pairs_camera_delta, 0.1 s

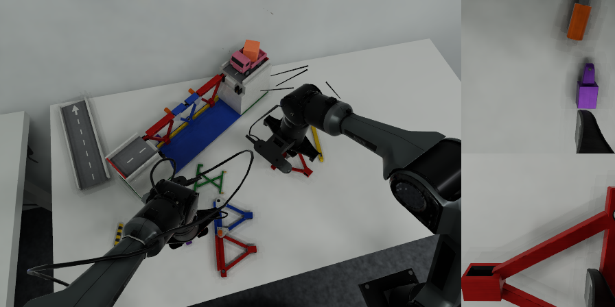R 136 -5 772, 1 43 90, -73 -62 30, 17. L -92 177 677, -1 45 89, 91 -37 19, 30. Camera 740, 0 -43 -90

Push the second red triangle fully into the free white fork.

R: position x=+24 y=-23 z=+2 rotation rx=-0.4 ry=-0.3 rz=-0.1 grip=-10 | L: position x=+22 y=-13 z=-11 rotation rx=+4.3 ry=+1.5 rz=+4.6 grip=+1
